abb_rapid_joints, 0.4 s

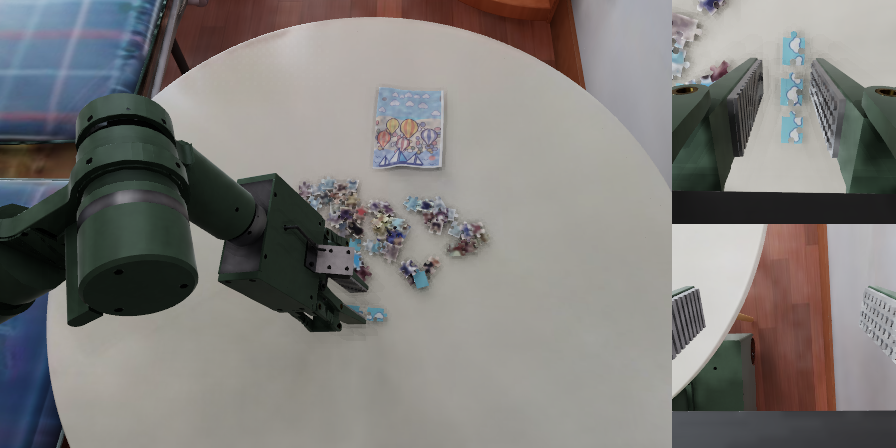R joints 123 -86 73 134 15 -146 -151, 321 -433 131, 32 1 -95, -2 -100 -2, 85. L joints -127 -105 147 -75 -34 87 24, 442 -15 34, 1 -37 -93, -100 -3 0, 29. Camera 279 -48 604, 41 10 -91, 12 -99 -6
T_ROB_R: MoveAbsJ [123.0,-86.1,73.2,133.8,15.2,-145.6,-150.7], vmax, fine, tool0;
T_ROB_R: g_MoveTo 85.2;
T_ROB_L: MoveAbsJ [-127.0,-105.2,147.4,-75.3,-33.5,86.7,24.3], vmax, fine, tool0;
T_ROB_L: g_MoveTo 29.2;

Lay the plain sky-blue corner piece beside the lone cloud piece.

T_ROB_L: MoveAbsJ [-126.2,-121.1,144.6,-57.4,-14.1,79.0,4.4], vmax, fine, tool0;
T_ROB_L: g_MoveTo 30.8;
